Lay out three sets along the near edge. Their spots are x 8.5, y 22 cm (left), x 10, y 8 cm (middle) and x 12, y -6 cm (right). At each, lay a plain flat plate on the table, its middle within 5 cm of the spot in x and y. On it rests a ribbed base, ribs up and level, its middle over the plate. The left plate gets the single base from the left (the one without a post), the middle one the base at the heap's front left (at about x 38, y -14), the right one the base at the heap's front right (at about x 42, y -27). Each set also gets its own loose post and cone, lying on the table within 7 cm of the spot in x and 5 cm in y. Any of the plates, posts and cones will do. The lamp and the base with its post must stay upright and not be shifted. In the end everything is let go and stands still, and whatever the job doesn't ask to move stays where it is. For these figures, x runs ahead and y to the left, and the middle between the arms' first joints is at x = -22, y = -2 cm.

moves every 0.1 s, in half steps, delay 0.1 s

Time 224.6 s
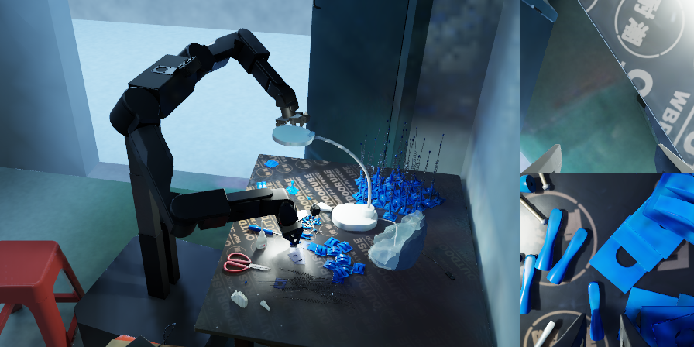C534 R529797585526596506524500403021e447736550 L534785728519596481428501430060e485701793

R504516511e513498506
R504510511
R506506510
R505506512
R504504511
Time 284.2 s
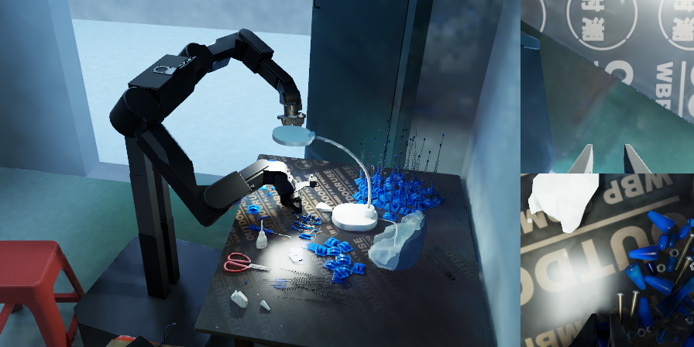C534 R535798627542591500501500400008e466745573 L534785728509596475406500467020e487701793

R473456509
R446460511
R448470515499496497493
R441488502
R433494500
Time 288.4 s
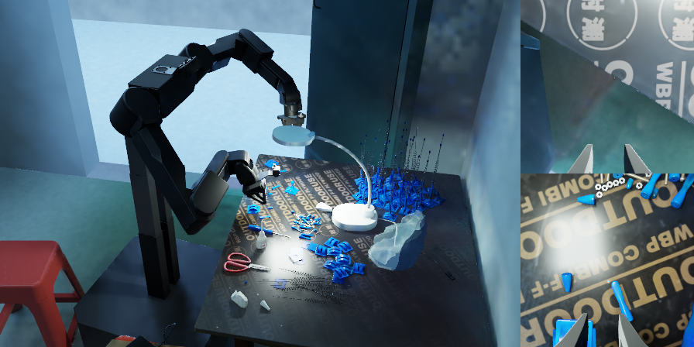C534 R503785624544590499497500400019e457740560 L534785728509596475406500467020e487701793

R473492491
R477494489
R479496492
R483496494
R485496495
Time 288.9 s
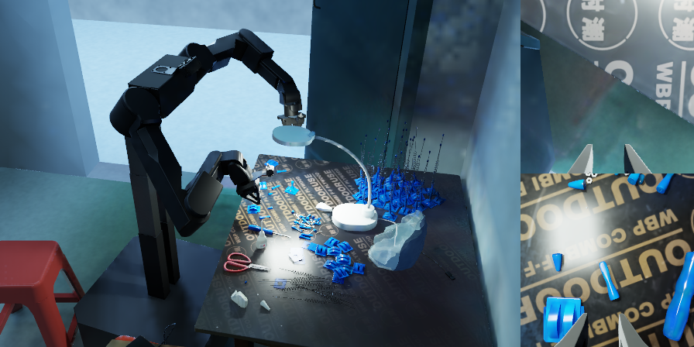C534 R499783621545589499498500400019e453739557 L534785728509596475406500467020e487701793

R484496492
R483496494
R486498497
R490500502
R494500504
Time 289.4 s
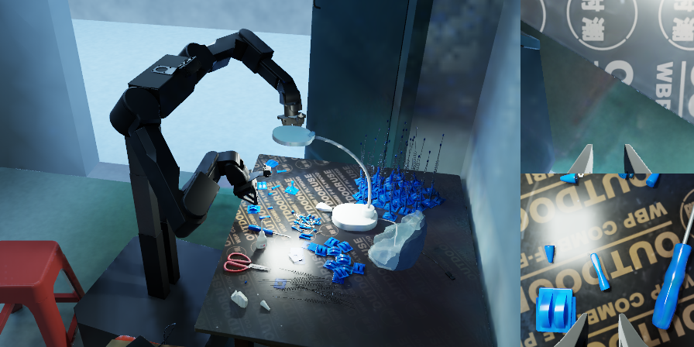C534 R497782619545589499498500400019e452738555 L534785728509596475406500467020e487701793

R494500504
R494500504
R494500504
R496500503
hold
hold
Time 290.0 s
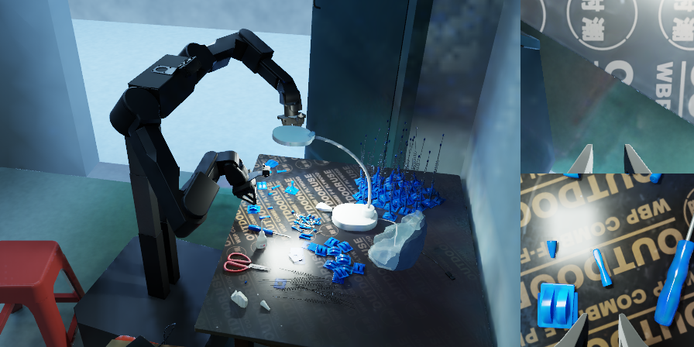C534 R496783620544590500499500400019e452738555 L534785728509596475406500467020e487701793

hold
hold
hold
hold
hold
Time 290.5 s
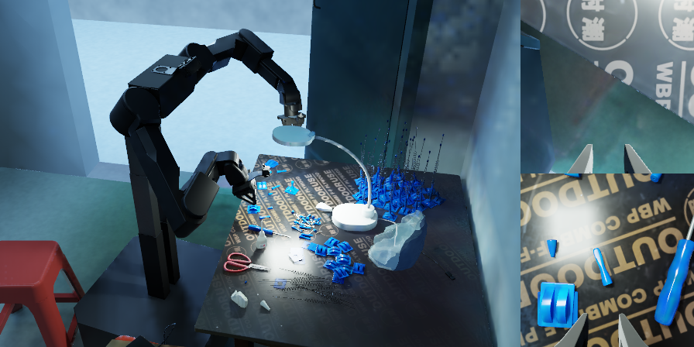C534 R496783620544590500499500400019e452738555 L534785728509596475406500467020e487701793

hold
hold
hold
hold
hold
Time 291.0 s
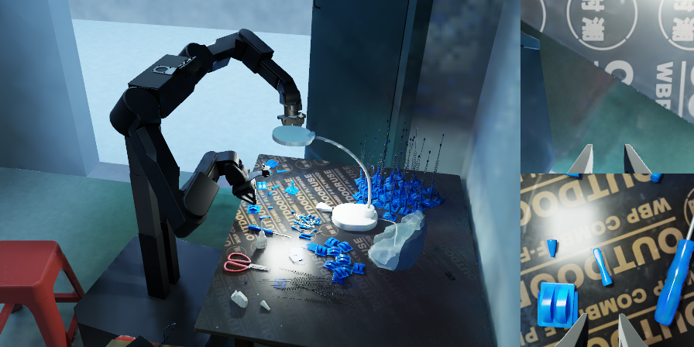C534 R496783620544590500499500400019e452738555 L534785728509596475406500467020e487701793

hold
hold
hold
hold
hold
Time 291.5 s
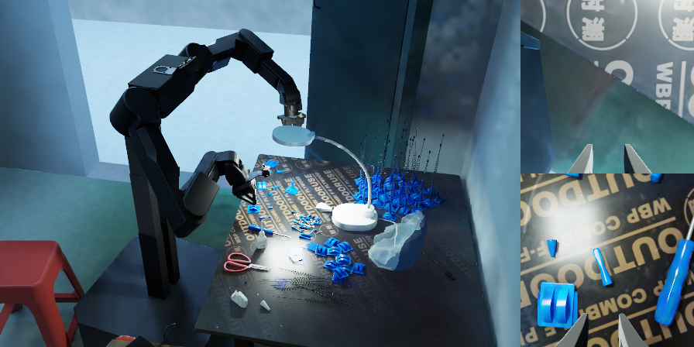C534 R496783620544590500499500400019e452738555 L534785728509596475406500467020e487701793

done
